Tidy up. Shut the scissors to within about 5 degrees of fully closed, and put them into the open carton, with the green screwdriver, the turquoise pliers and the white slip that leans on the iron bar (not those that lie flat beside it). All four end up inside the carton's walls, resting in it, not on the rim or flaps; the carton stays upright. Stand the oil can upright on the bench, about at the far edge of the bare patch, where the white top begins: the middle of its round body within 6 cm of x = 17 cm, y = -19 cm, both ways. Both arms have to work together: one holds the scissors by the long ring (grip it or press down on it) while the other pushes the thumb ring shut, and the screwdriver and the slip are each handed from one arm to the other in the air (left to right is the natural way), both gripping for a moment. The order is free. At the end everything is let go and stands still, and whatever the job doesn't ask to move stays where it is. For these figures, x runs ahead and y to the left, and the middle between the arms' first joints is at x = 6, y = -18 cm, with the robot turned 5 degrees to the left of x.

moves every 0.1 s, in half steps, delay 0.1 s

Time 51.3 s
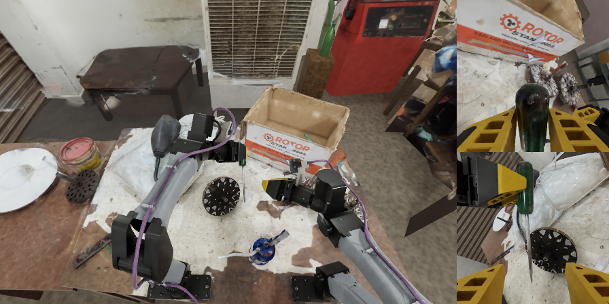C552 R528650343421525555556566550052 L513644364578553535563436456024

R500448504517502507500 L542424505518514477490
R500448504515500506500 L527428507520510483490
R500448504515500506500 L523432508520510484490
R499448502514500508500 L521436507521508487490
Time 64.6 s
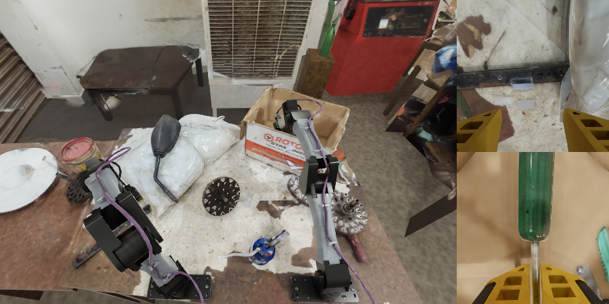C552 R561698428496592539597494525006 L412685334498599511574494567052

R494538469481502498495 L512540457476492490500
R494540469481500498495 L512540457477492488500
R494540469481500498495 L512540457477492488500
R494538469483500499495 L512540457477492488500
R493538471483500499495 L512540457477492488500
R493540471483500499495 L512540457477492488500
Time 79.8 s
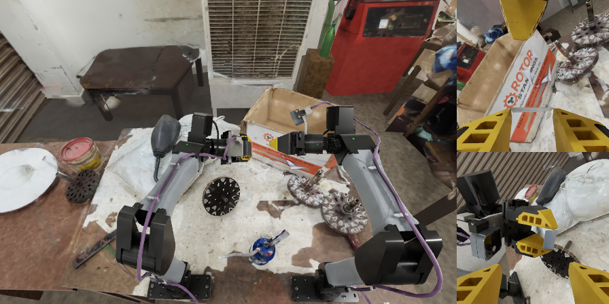C552 R531626361408529526539566564058 L517641368590536524500555417034

R494526508485498500500 L515456495518512493500
R495522507485498500500 L515456495518512493500
R497514501488500502500 L515456495517512492500
R499502497493500501500 L515456495517512492500
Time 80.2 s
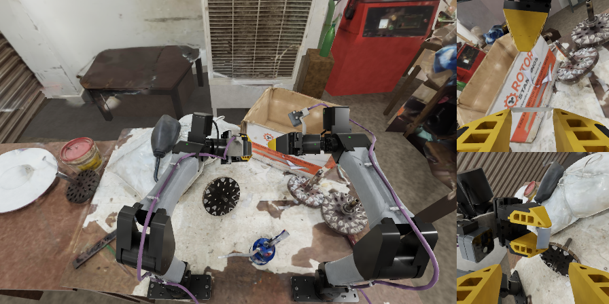C552 R531629363408530524538569561058 L517640369590536524500555417034

R498498495 L515456495517512492500
R498496495 L515456495518510493500
R500496496 L515454495518510493500
R500496496 L513460495516510494500
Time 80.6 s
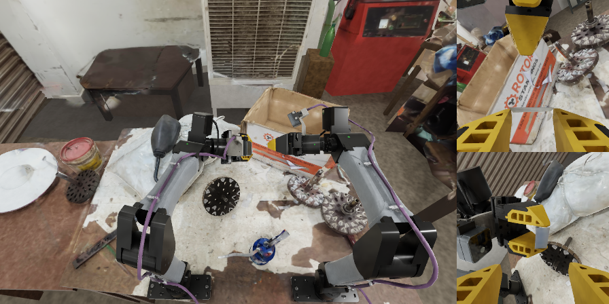C552 R530629363408530524538570561058 L517640369591535523500556417034

R500496496 L510462496516508494500
R500498496 L510464496515508495500
R500496496 L509468495513508495500
R500496496 L509468495513508495500
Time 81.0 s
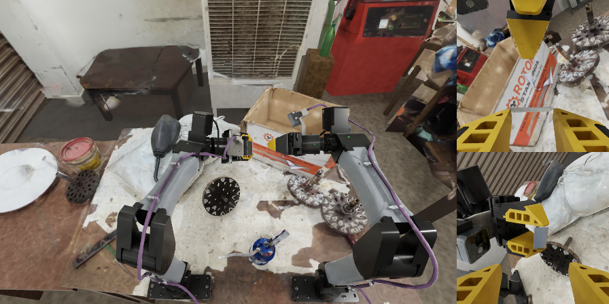C552 R530629363408530524538570561058 L517639368591535523499557418034

R500496496 L509468495513508495500
R500496496 L508468497513506495500
R500496496 L508468497513506495500
R498498495 L505484498505504498500
R497498497 L502498501500500500500
R492502499 L503498499
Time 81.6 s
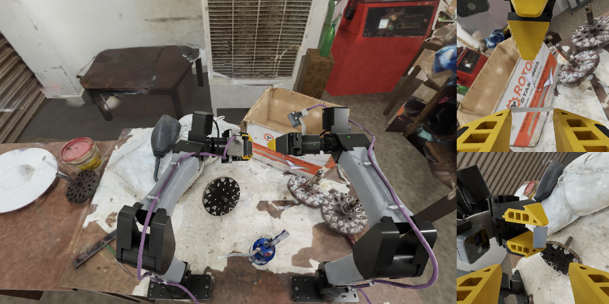C552 R530630362408530524538570560058 L518639368591534523499557418034

R487506501 L504498500
R476514505
R469522511 L503498499
R465528516
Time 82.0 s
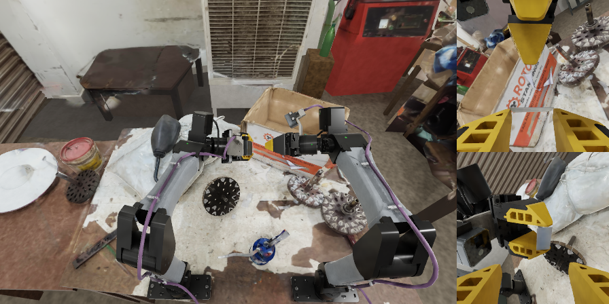C552 R528630362407530522537572559058 L518639368591534523499557418034

R464526519506504501500
R466520523507504499500 L503498499
R471516522507504499500 L503498499
R475512524509504499500 L503498499
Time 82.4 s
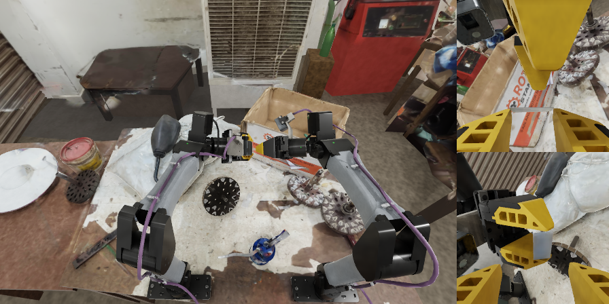C552 R521634362407531521537572558058 L518639368591534523499557418034

R476516525506506501500
R480520522504506500491
R481518520503504499491
R485516520503504499489
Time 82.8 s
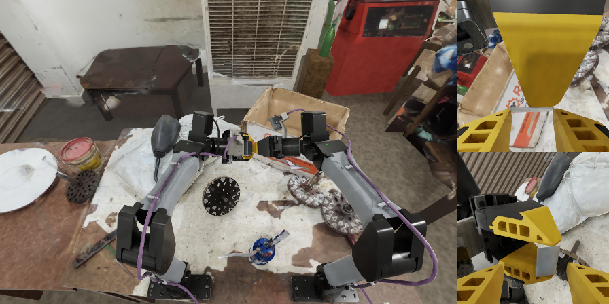C552 R517635364407530521537571559052 L518639368591534523499557418034

R490514518503504499494
R496512516
R498510514
R499510513
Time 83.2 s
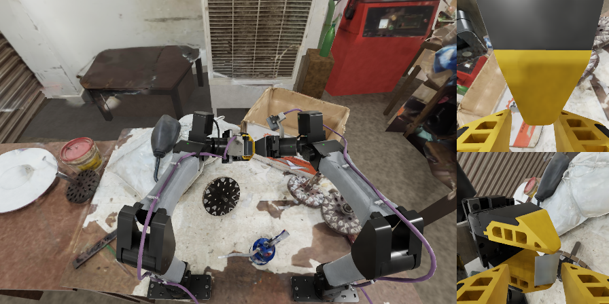C552 R516635365407531522538572559044 L518639368591534523499557418034

R497510512
R498510510
R498510510
R500510511
R500510511
R500510511
R500510511
R500510511
R499510508
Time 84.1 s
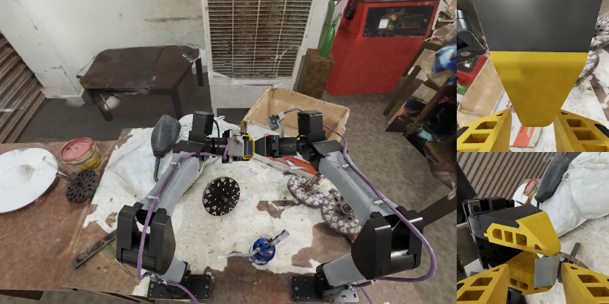C552 R516635365407531522538571559044 L518639368591534523499557418034

R499510506
R498506504
hold
hold
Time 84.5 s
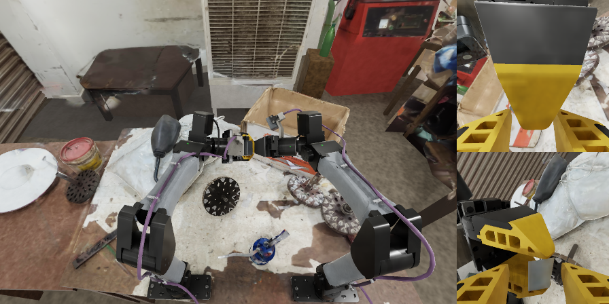C552 R516636366408531523539570560044 L518639368591534523499557418034

hold
hold
R500504500500500500495
R500502500500500500495
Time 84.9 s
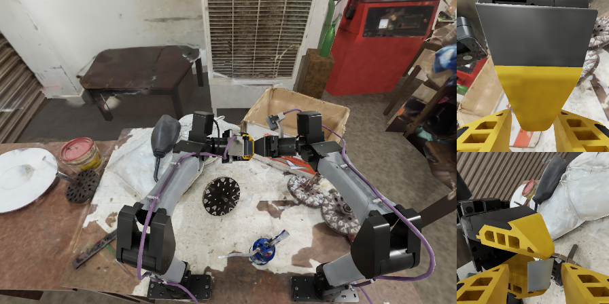C552 R516636366408531524539570560044 L518639368591534523499557418034

R500500500500500500491
R500500500500500500491
R500500500500500500491
R500500500500500500491
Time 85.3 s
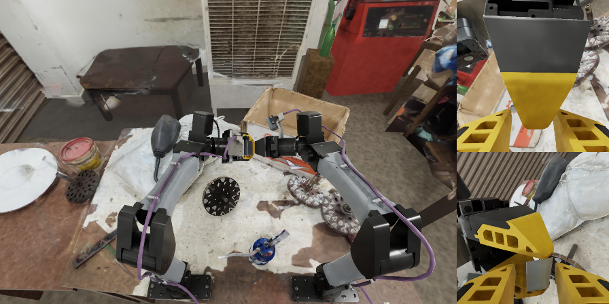C552 R516637366408531524539570560031 L518639368591534523499557418034

R500500500500500500491
R501498498499498502491
R499496497501498503491
R500494496501498503491
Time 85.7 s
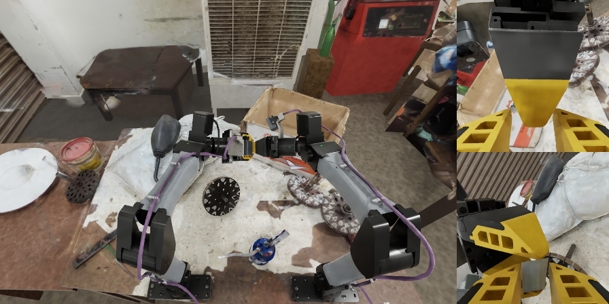C552 R516637367408532525540570559021 L518639368591534523499557418034

R500494496501496503495
R500494496502496501495
R498494495502496501495
R500494496504496502506
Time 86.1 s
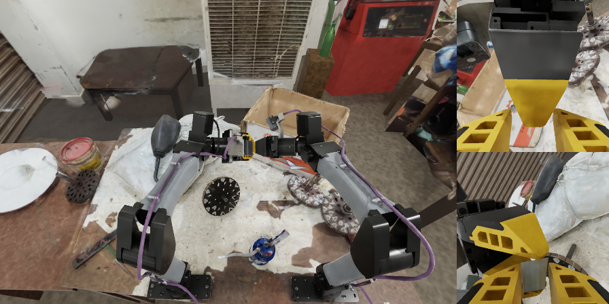C552 R516637367408531525540571558020 L518639368591534523499557418034

R500494496
R498494495
R500494496
R500494496
R500494496
R498494495
R498494495
R500494496
R500494496
R500494496
R498494495
R500494496
R500494496
R500494496
R498494495
R500494496
R500494496
R500494496
R500494496
R500494496
R500494496
R500494496
R498494495
R498494495 L500500500500500500525
R500496496 L500498500500500500525
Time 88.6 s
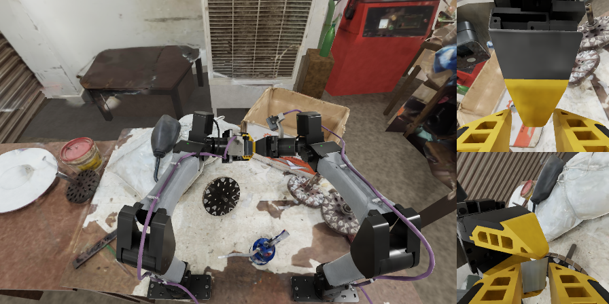C552 R516637367408531524539571559020 L518639368591534523499557418038

L500500500500500500515
hold
R502500505496504498500 L498498499
R502502505496506498500 L496498498
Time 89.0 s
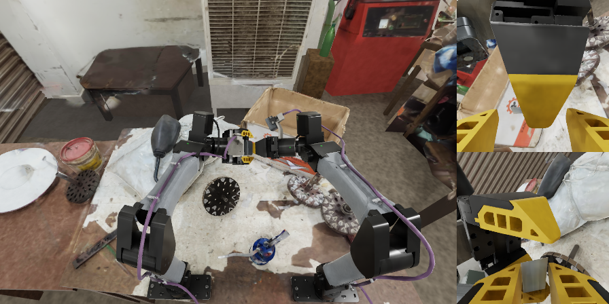C552 R515637365407530522536570562020 L518639368591534523499557418058

R502502505496506498500 L483494495
R504500506496506498500 L471490492
R505500509497508497500 L443482485497496501500
R507500509498508495500 L421474482494492504500
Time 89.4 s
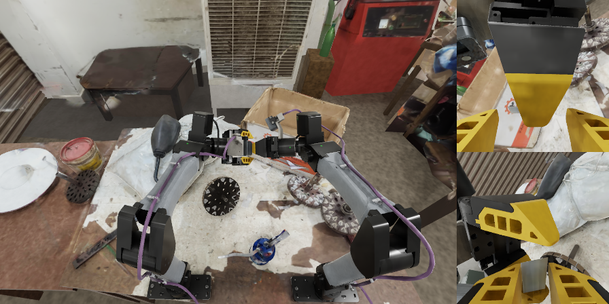C552 R515636365407530522536570562020 L518639368591534522499556417058

R516500520504514486500 L405472479475472509500
R524498530509520478500 L404478476457454514500
R547496542518530458500 L397498467431426519500
R568494550525538441500 L383520468411400521500
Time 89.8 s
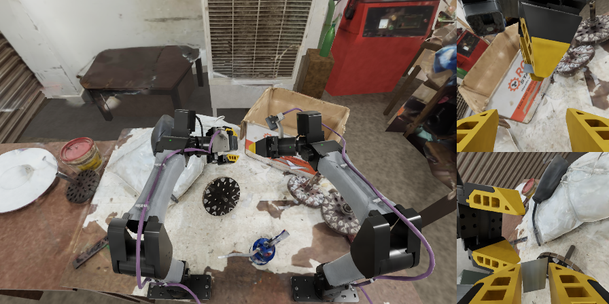C552 R516636367409532525540565564020 L504636366586541530510545411058

R597498554524544428500 L366532458403376520500
R619508553520550417500 L350538449402360517500
R633514556508558421500 L348536438413360515500
R637518560496562427500 L351528430427366514500
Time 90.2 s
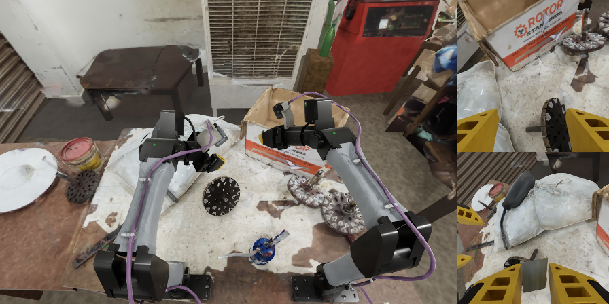C552 R527630374426549546565538565020 L487637359560564548555510417058

R632516578482574449500 L376522439446390514500
R630512592477584468500 L397518445460412511500
R619506614471600501500 L428512461476440511500
R610500629470612531500 L446506473485460509500
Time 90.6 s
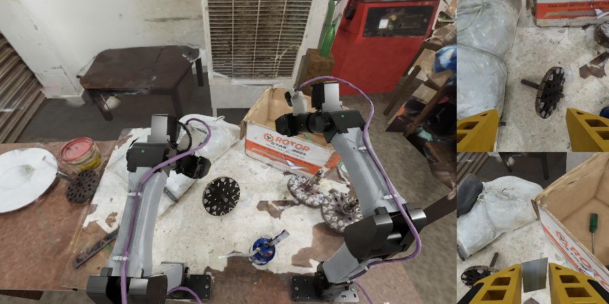C552 R542629387453563562587522543020 L473639350532580551587496452058

R606498639474620556500 L461500484494474508500
R606498640479626569500 L470494489499484508500
R607502632484624578500 L475492492501488507500
R606502630492622581500 L477492492501490507500
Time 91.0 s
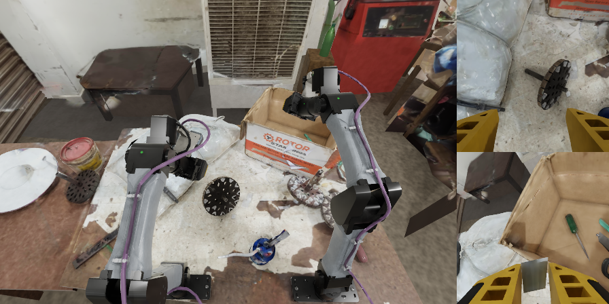C552 R553629409472563572589545495020 L471641348526583550592494461058

R598526611491610572500 L477490492501490507500
R589548597491600563500 L477490492501490507500
R571588569479580543500 L477490492503492508500
R556616548472562530500 L479490493503492508500
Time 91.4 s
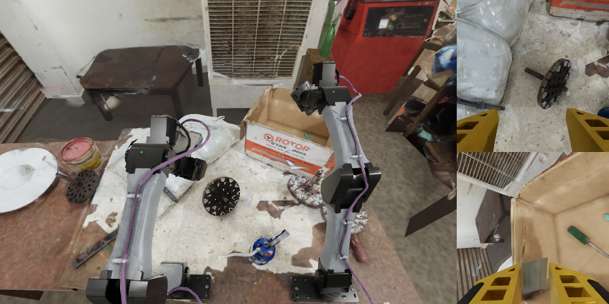C552 R563635426485562577559568457020 L471641348526583549592494462058

R544642523461546516500 L478490495503492508500
R539662501452536506500 L478490495503492508500
R534664486449528498500 L479490493504492506500
R531664474449524493500 L479490493504492506500
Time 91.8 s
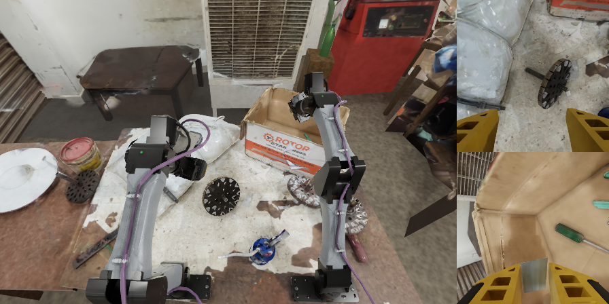C552 R565656432489574566545563437020 L470641348526583550592494462058

R529648469453522493500 L479490493504492506500
R526634470458520491500 L480492496501492507500
R522624468461518490500 L480492496501492507500
R520626467461518490500 L483494495502494505500
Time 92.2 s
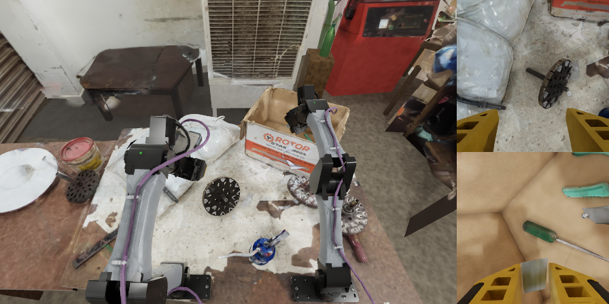C552 R565676429490585551544550426020 L470640348525583550593495463058

R520620467463518489500 L484494496502494505500
R520610467466516488500 L486494496502496505500
R520594469471516488500 L486496496502496505500
R518586468472516488500 L486496496502496505500
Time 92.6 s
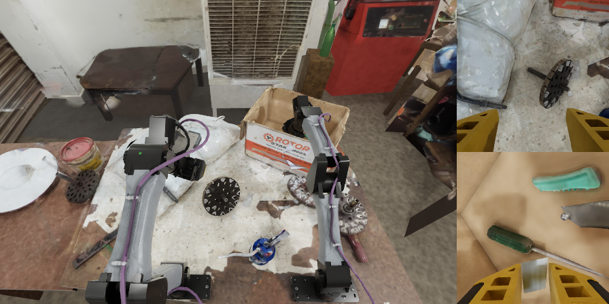C552 R565690427490591541544541420020 L470640348524583551593495463058

R517570470477516488500 L486496496502496505500
R516558472479514487500 L486496496502496505500
R516546472481514488500 L486496496500496504500
R515544474481514488500 L488496497
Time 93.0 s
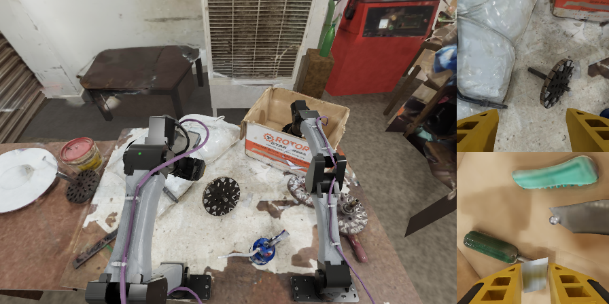C552 R565697425490593535543536417020 L469640348524583551593496464058

R516544472483514489500 L493498497
R517540475484514487500 L496498498
R516534477486514487500 L496498500
R518520484490514487500 L496498500
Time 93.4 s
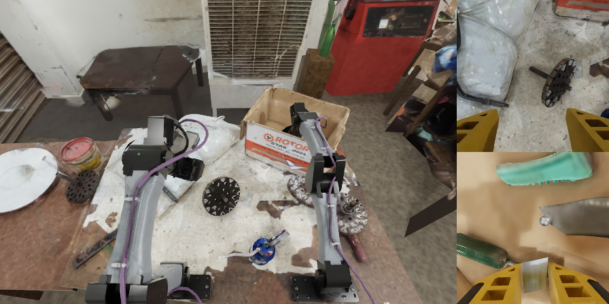C552 R565701424490594532543533416020 L468640347523583551593496465058

R518518484490514487500 L496498500
R518518484490514487500 L496498498
R518518484490514487500 L496498498
R518518484490514487500 L498498499
R518520484490514487500
R515518485489512489500
R513518484491508490500
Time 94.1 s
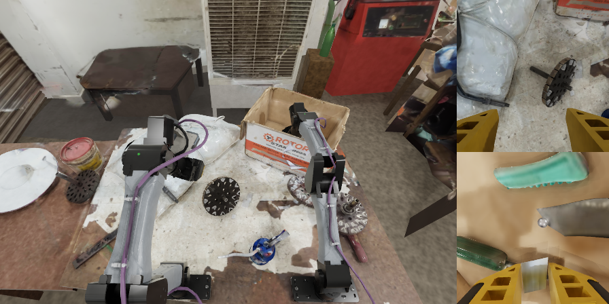C552 R565701424492594532542532415020 L468640347522583551594496465058

R513516486491506492500
R512516488492506492500
R512514488492506492500
R513514490492506492500
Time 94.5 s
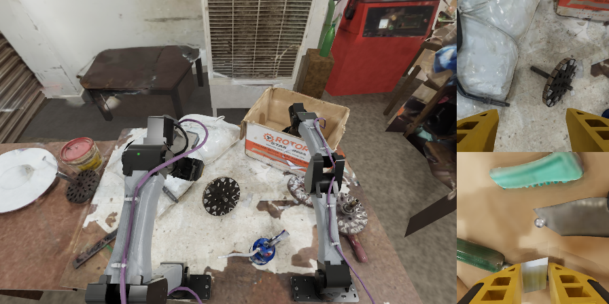C552 R566701423494595531541531414020 L468639347522583551594497465058

R511514489492506492500
R511512489494504493500
R511512489494504493500
R511512489494504493500
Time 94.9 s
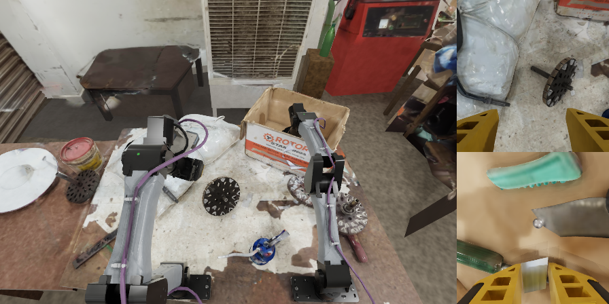C552 R566702423494595531541530414020 L468639347522583551594497465058

R510508491494504493500
R510508491494504493500
R510508491494504493500
R511508494497504492500
R511508494497504492500
R509508493496504494500
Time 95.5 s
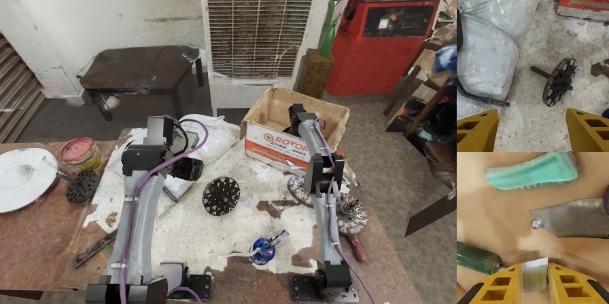C552 R566702423494595530541530414020 L468639347522583551594497465058

R508508491495504496500
R508508492495504496500
R508508492495504496500
R508508492495504496514
R507508494495504496511
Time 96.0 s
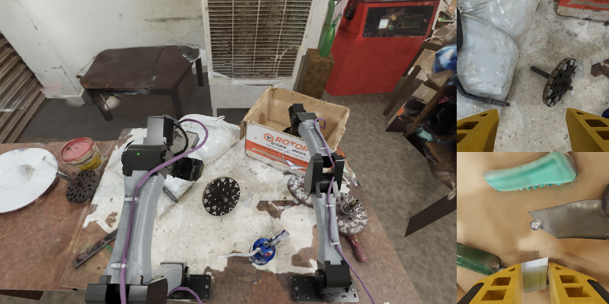C552 R566702423495595530541530414022 L468639347522583551594497465058

R507508494496504494506
R506506496
R506500496
R503498497499502497500
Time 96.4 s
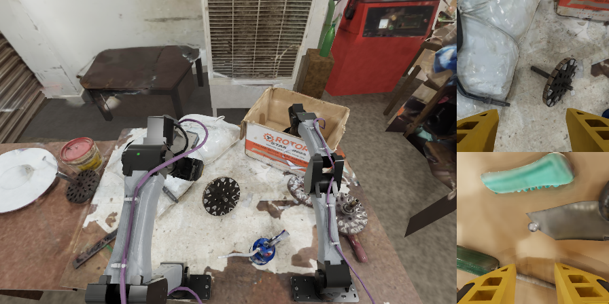C552 R567702423496595530540529413031 L468639347522583551594497465058

R505478504505502498500
R503460508510502498500
R502418516520502500500
R502376525530504500500
R502324531545504502500
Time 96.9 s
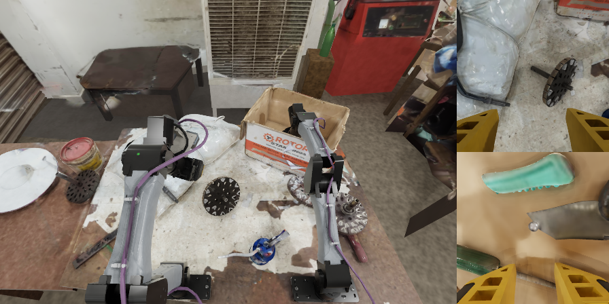C552 R567702423496595530540529413031 L468639347522583551594497465058

R501274539558504503500
R501242539566504502521
R502240536568502503521
R501250522565500501529
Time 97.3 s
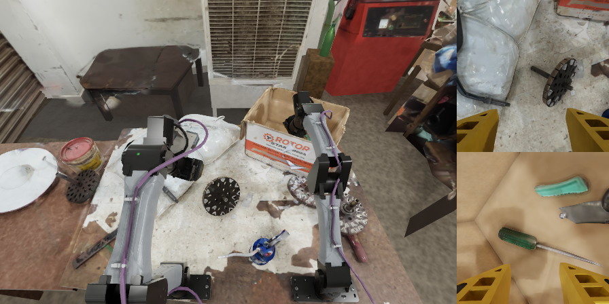C552 R566684426496590544539542418040 L468639347522583551594497465058

R502258510562498498519
R503278484554484486520
R503290462547472472511
R503314436536452452506
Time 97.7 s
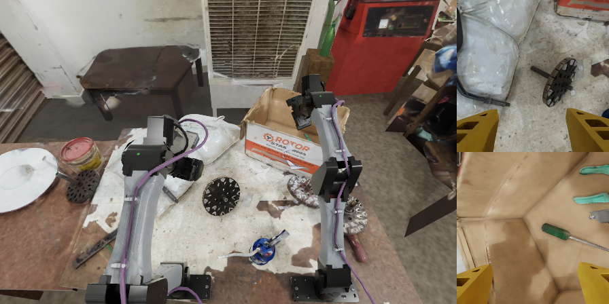C552 R566658429495578562539559429075 L468639347522583551594497465058

R504342419525436437500
R504382399509424421500
R503412386500416413500
R503428386497418416500
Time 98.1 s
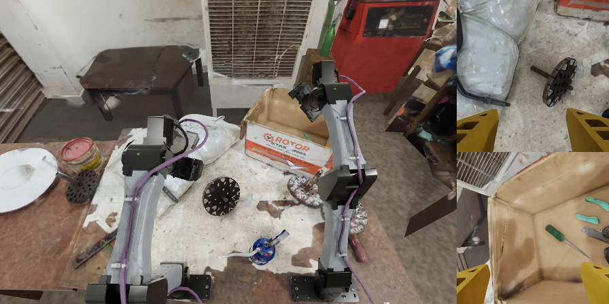C552 R567636418495572569573550453080 L468639347522583551594497465058

R502430388497420420500
R503438406501434437500
R504448424501448451500
R506458446503464467500
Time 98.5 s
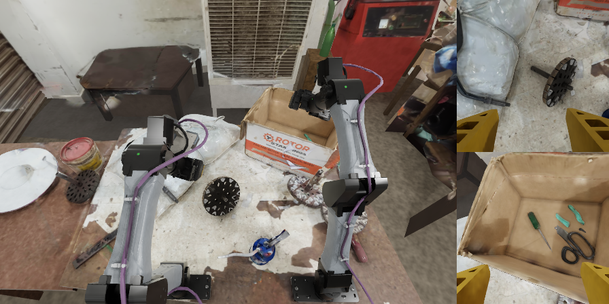C552 R567630405495577563596520483080 L468639347522583551594497465058

R505462463506476476500
R505464474508486486500
R505460478510492491500
R504458480511494494500
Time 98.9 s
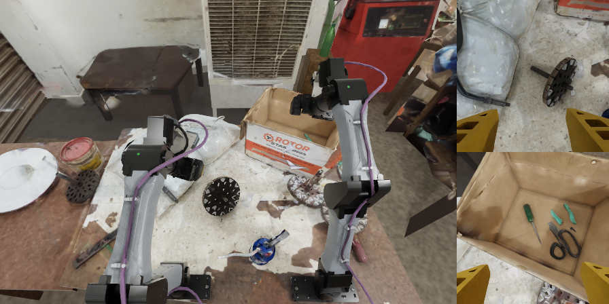C552 R568631401495579561599511494080 L468639347522583551594497465058

R503454482513496495500
R503454482512496497500
R503454482512498497500
R503454482512498497500
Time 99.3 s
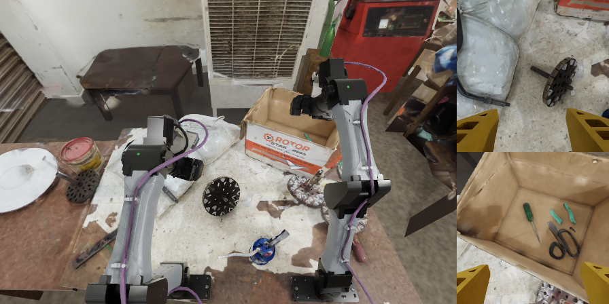C552 R568631401495580560599510495080 L468639347522583551594497465058

R503454482512498497500
R503452482512498497500
R503452482512498497500
R503452484514498497500
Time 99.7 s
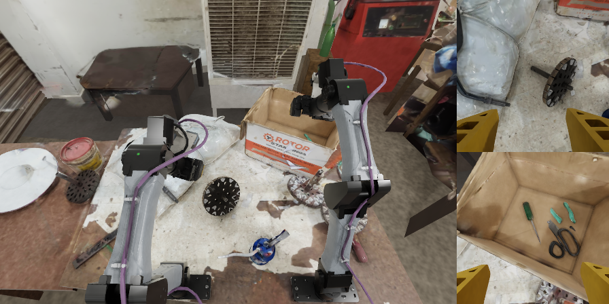C552 R568631401495580559599510494080 L468639347522583551594497465058

R504450486515498495500
R504450486515498495500
R504450486515498495500
R503450488514498497500
R501450487514498497500
